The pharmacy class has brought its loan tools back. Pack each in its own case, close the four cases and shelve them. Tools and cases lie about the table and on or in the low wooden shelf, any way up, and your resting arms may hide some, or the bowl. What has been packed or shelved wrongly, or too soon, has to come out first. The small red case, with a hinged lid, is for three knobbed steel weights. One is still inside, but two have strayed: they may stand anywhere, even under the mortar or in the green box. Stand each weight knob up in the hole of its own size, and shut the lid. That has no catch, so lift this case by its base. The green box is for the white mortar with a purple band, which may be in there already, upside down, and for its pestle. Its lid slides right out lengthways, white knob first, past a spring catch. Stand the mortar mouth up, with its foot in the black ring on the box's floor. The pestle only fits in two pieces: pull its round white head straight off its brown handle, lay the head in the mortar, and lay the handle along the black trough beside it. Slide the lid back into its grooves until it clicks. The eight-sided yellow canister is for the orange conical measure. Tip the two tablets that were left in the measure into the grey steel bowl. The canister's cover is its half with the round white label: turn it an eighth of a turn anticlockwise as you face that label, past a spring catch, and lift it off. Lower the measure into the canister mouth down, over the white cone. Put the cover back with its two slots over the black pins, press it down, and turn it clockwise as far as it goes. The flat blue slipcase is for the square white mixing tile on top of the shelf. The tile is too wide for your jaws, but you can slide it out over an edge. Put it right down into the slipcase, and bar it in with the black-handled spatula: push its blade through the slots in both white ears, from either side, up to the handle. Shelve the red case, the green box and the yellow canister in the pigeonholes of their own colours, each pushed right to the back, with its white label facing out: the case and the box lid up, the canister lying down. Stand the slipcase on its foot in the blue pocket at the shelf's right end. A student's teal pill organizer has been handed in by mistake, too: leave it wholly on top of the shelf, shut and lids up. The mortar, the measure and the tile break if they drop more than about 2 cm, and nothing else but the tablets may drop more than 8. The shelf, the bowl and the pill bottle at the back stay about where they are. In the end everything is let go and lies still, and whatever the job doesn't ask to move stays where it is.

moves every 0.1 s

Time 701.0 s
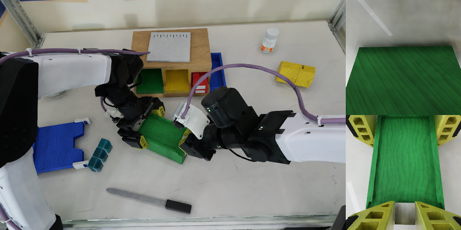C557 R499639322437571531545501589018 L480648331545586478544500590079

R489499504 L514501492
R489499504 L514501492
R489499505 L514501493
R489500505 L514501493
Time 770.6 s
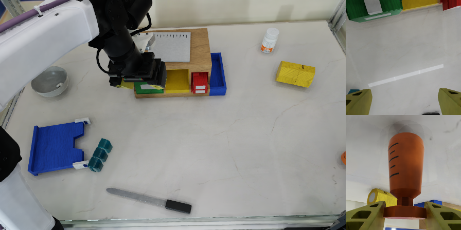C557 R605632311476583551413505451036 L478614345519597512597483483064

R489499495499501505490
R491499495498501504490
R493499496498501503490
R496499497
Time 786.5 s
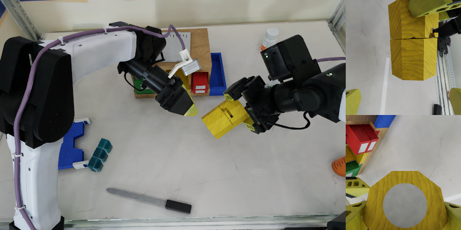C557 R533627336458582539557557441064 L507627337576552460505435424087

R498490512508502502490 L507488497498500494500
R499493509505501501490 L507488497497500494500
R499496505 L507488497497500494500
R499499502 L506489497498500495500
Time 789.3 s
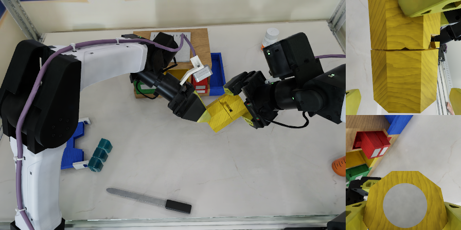C557 R533624339458579545555562444064 L516629333579546459501433426087

L509504499
L509503498
L509504497
L509504496
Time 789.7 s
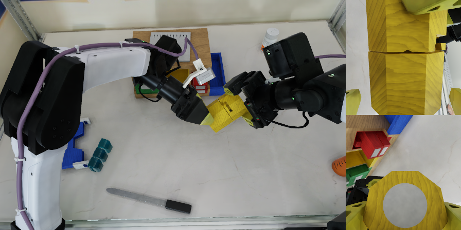C557 R533624339458579545555562444064 L517630332579546459501432427087

L508502497
L506499500
L504498501
L503498501
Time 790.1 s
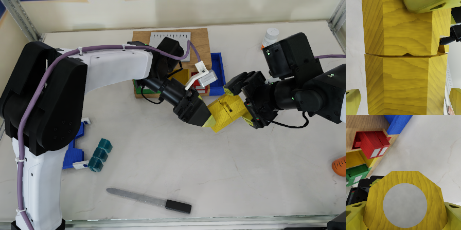C557 R533624339458579545555562444064 L518631331579546459501432427087

L503498501
L503498501
L503498500
L502498500
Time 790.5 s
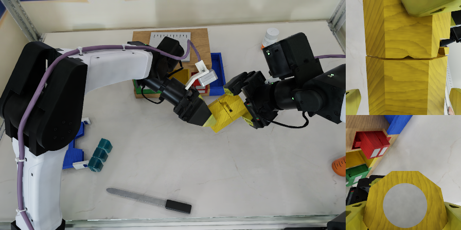C557 R533624339458579545555562444064 L519631332579545459501432427087

L502498500
hold
hold
hold
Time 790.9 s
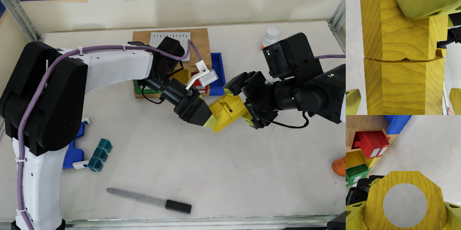C557 R533624339458579545555562444064 L519631331579545458500431427087

L500500501501501500460
L500500501501500500460
L500500501501500500460
L501500501501500499460
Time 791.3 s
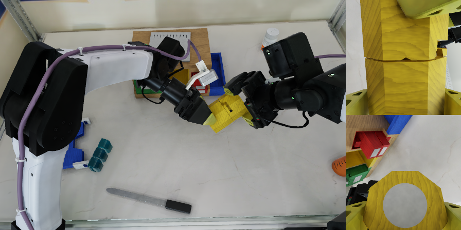C557 R533624339458579545555562444064 L519631331579545458500431427064

L500500501501500500460
L500500501501500500460
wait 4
R500497503506497504490
R501495505511494507490
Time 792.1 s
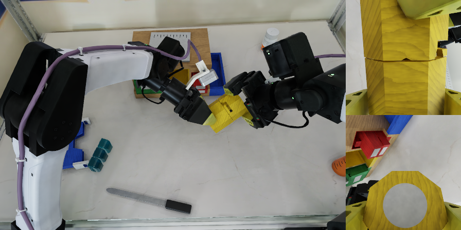C557 R533624339457578545556562445064 L519631331579545459501432427064

R500495504517491510490
R499492503522489512490
R498491502524489512490
R497490502525488512490
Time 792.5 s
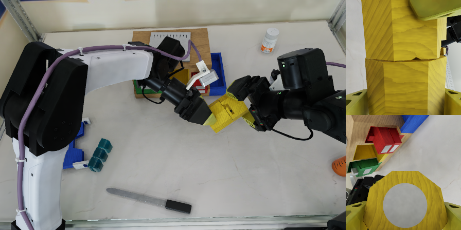C557 R533625339448568552554573459064 L519631332579546459501432426064

R497490502526488512490
R496489501527487511490
R496489500527487511490
R497489499526487511490 L500498499
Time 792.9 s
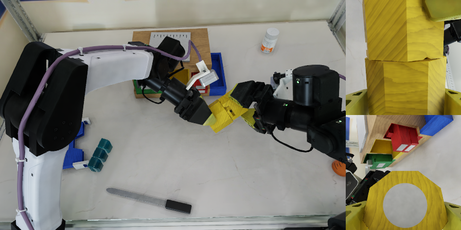C557 R533625339436550558549585481064 L519631332579546459501433426064

R497490498524489510490 L500498499
R496492498522490509490 L500498499
R497492498518491508490 L500498499
R498493497515493506490 L500498499
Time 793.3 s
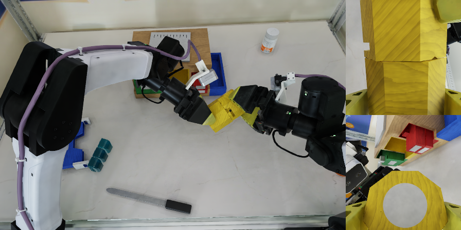C557 R532625340427534560543590501064 L519631332579546460502433426064

R499494496512494505490 L501498498
R500496496511495504490 L501498497
R500496496509496504490 L501498498
R500496495507497503490 L501498497
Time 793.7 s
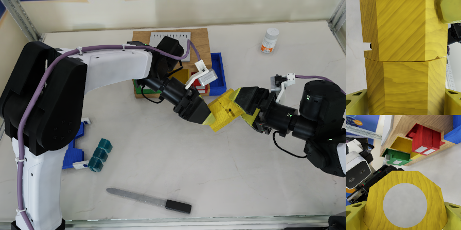C557 R532624340425528560540591508064 L519631332579546460502433426064

R501496495505497502490 L502498497
R501497495504498502490 L502498497
R500497495504498501490 L502498497
R500497495504498501490 L501499498
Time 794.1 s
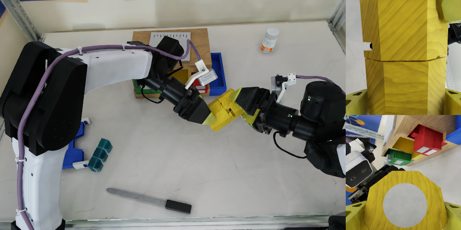C557 R532624340424526560539591510064 L519631332579545459501432426064

R500498496503498501490 L501499498
R500499496 L501500498
R500500497
R499500498
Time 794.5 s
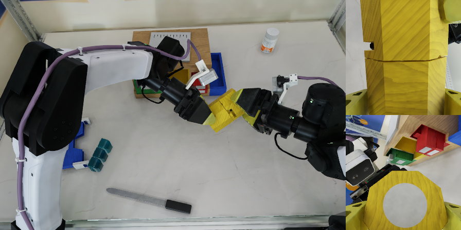C557 R532623339424524560539591512064 L519631332579545459500432427064

R499500498
hold
R504492503501499500490
R508484508
R513482509
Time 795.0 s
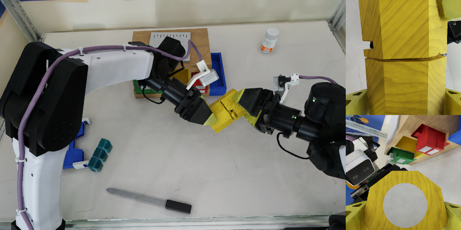C557 R533623339423524558538592513064 L519630331579544458499432427064

R516480512 L498501502
R525480516503500498490 L497503503
R532481518503501497490 L497505502
R533492515507502491490 L497505502
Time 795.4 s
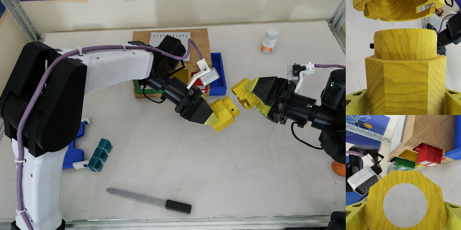C557 R542618344423522560539591516064 L520629331580543458498433426064

R528505507510501485490 L497505502
R522514502511500480490 L497505502
R521515502513501478490 L497505502
R521515502513502477490 L497505502
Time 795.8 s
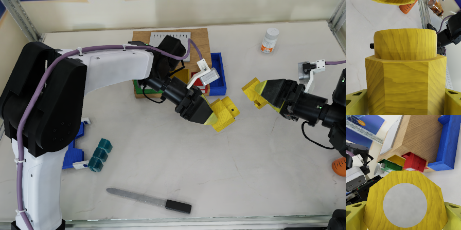C557 R548620345426526562551582525064 L520629331580543458498433426064

R523515502513503477490 L497505502
R525518503512504476490 L498505501
R526521502511504475490 L499504500
R527523502510504474490 L499504500
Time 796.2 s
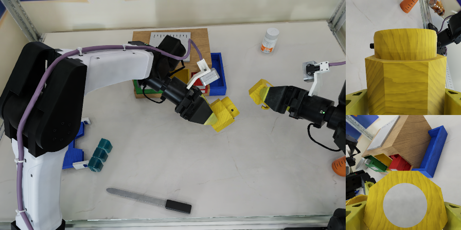C557 R553623346432531567567563540064 L520630331580544459499433426064

R527524501509503474490 L499503500
R527524501508503473490 L499503500
R527524500508502473490 L500502500
R527525500506502473490
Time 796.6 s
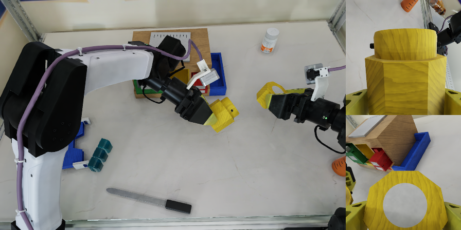C557 R559627346439535571578542546064 L520630331579545459499433426064

R528526499506501473490
R528527499504501473490
R527528499503501473490
R525530498500501476490
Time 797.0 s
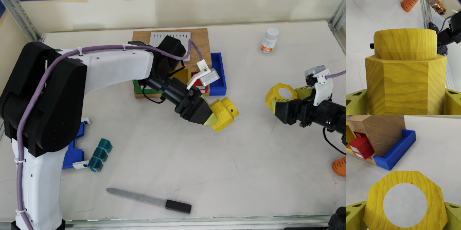C557 R566630347448541574584513552064 L520630331579545459499433426064

R522530498499501480490
R518525497497502486490
R513524497495503491490
R510521497495504495490
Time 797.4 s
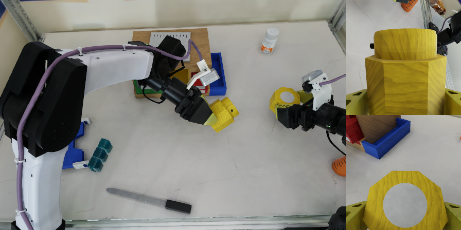C557 R569635347452546574584502554064 L520630331579545459499433426064

R509522497495505497490
R509520498495505497490
R509516500497505498490
R509513501497504498490
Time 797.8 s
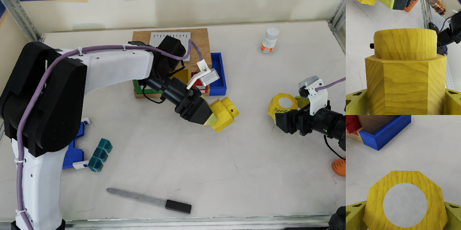C557 R569639346452548573584503553064 L520630331579545459499433426064

R508512500497504498490
R508509500497504498490
R508507500498504498490
R508507500498504498490
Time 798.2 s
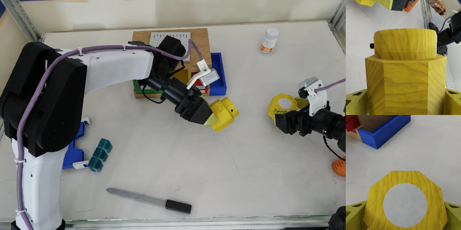C557 R569640346452548573584502554064 L520630331579545459500433426064

R507508500497504498490
R507508499497504499490
R507507499497504499490
R505505499497503499490
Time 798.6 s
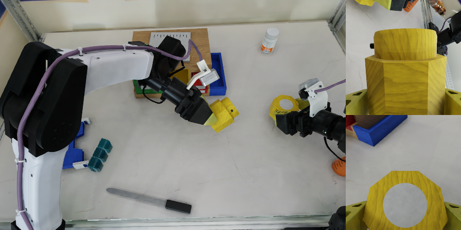C557 R570642346454549574586502552064 L520630331579545459500433426064

R502503500
R501502499
R499502499
R499502499
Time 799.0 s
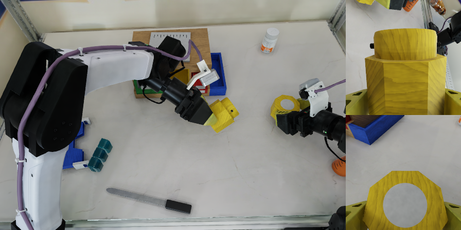C557 R571642347456550574587501550064 L520631331579545459500433426064

R499501499
R498501499
hold
hold
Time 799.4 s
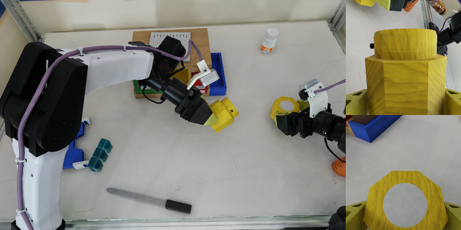C557 R571643346456552574587502550064 L520631331579545459500433426064

R500498501
R500498502
R500498502
R499497502
R500497502
R500497502
R500498502
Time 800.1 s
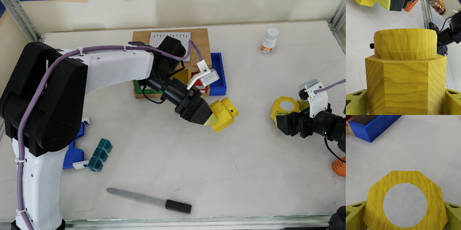C557 R571643346456552574587502550064 L520631331579545459500433426064

R500498501
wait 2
R499504501501500500490 L504497500504500495490
R499510502502500500490 L509495499508500491490
R500513502 L512494497514500487490
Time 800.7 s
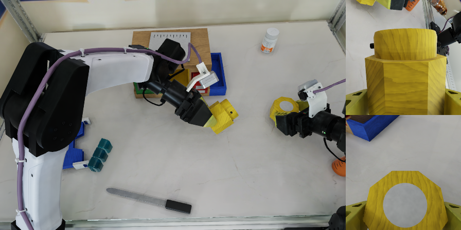C557 R571644346456552573587503550064 L520632331580545459500433426064

R501512501 L516487497519500482490
R500509499 L521476497525501479490
R499509497502500500490 L524467500529501476490
R499507497 L525463502530501474490
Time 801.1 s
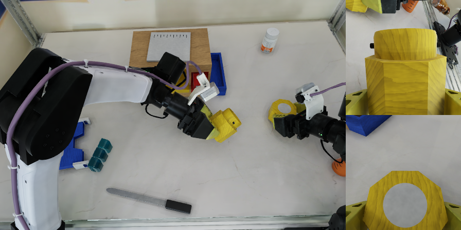C557 R571648347456552573587503550064 L523637327585541466494443418064

R500504497 L523465503530500474490
R499502496 L523466502529501473490
R499502496 L522464501529501473490
R499502496502500500522 L522462500529502472490
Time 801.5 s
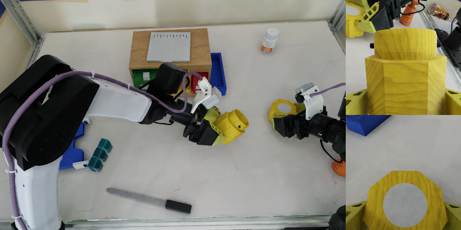C557 R571648348456552574587502550065 L527636326591531472485461409064

R499502496501500500522 L521464498528502472490
R499499485499498502520 L519469496527503472490
R499495476497496503500 L517477494525503474490
R506487467496497501500 L514482493521503477490
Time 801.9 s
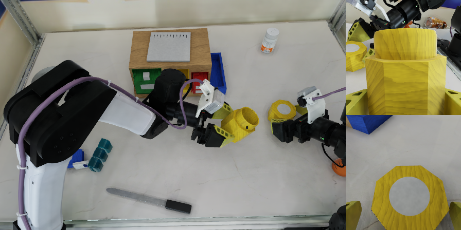C557 R572647344455551574586503550085 L533633326595516474477483404064

R512481463495498500500 L512481492520503479490
R513478465490501495500 L509479493517502482490
R510479466484503491500 L506480494515501484490
R507482473483503490500 L504482496512500487490
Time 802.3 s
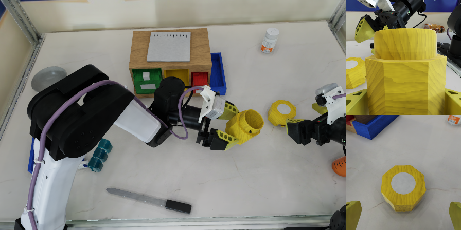C557 R577635338461553576588497547085 L535632324596507473473496404064

R514482471482503489495 L503485497510500489490
R516488464480503489495 L503486497509500491490
R518487459479502488500 L504487497509500491490
R513492465483501490500 L504487497508500492490
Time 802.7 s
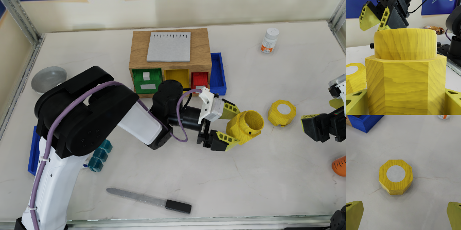C557 R582626333470564571589492545081 L536632324596504473472501404064

R515494462483500491500 L504488498507499493490
R518496457482499491500 L503487499506499494490
R524489454483499490500 L503486500506499494490
R515490463487498492500 L503487500506499494490
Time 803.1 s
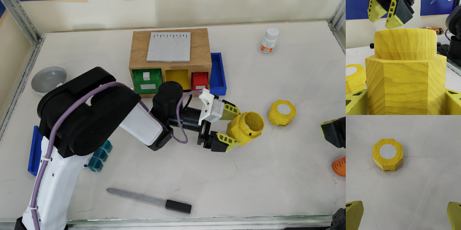C557 R589623326477573564590490543081 L536632323596504472472501404064

R512494460485496493500 L503487500506499494490
R513497456483496495500 L503488500505499495490
R522493452482497494500 L502491501504498496490
R512496462485496496500 L501493503503498497490
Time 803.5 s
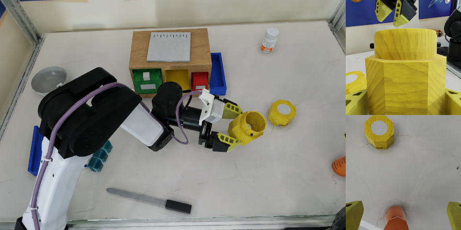C557 R598620318484580557590488542081 L536629322596501471471506404064

R507499462482494498500 L501496503502498498490
R504500462481495500500 L501498503
R509498462481497500500 L501500503
R505498466484497501500 L501500503
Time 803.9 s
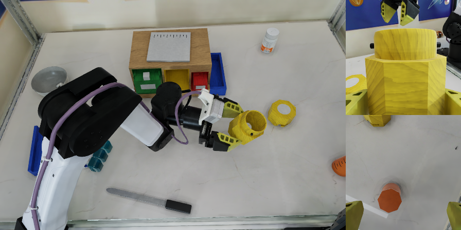C557 R605619310487588546589489545081 L537628322596500472472508404064

R499501471483496502500 L500501503
R497504476482496504500 L500501502
R494506481485497504500
R491507485489498504500
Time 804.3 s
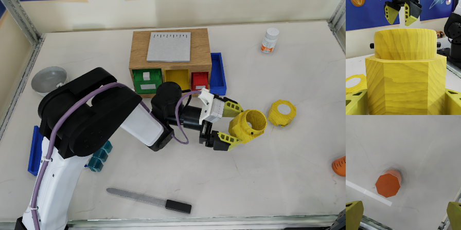C557 R608621308487592537588494546081 L537628323596500472473508404064

R488506487492499503500
R487505489493499504500
R487508489494499504500
R487510489494499504500
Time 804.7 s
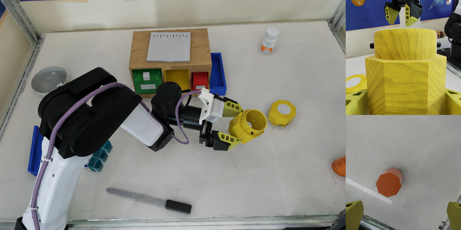C557 R608621307487593535588495547081 L537628323596500472473508404064

R487512490494499504500
R488508492495499503500
R490505492495500503500
R491503491495500503500
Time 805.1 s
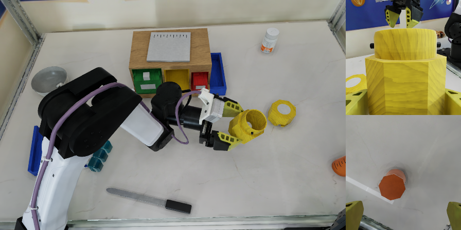C557 R606624307485593534588496548081 L537628323596500472473508404064

R491503490495500503500
R491503490495500503500
R491503490495500503500
R491502490495500503500
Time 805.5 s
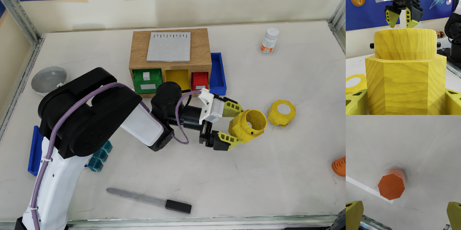C557 R607624307486593534588496548081 L537628323596500472473508404064

R491502491496500503500
R492501492497500503500
R494500494
R497499497
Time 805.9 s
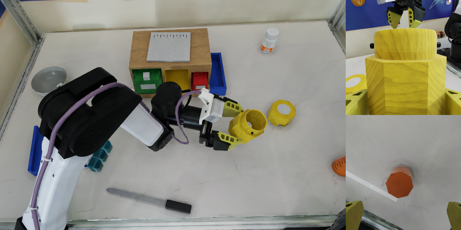C557 R605624305483594530588501548081 L537628323596500472473508404064

R499499499
hold
hold
hold
R500498501501493501500
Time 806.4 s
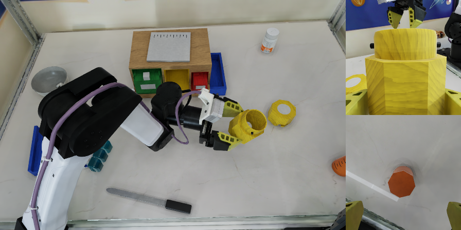C557 R604624305483594530588501548081 L537628323596500472473508404064

R500496500502486502500
R499497501502483502500
R501498503503483502500
R501499504503486500500
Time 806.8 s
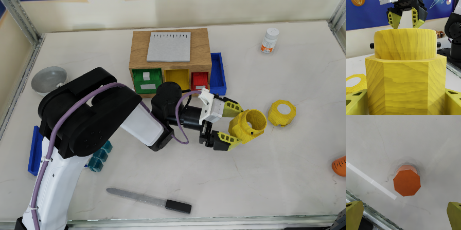C557 R603625304478594526581503558081 L537628323596500473473508404064

R501501504503488499500
R501502504502491499500
R501504503501492499500
R501504503501495500500
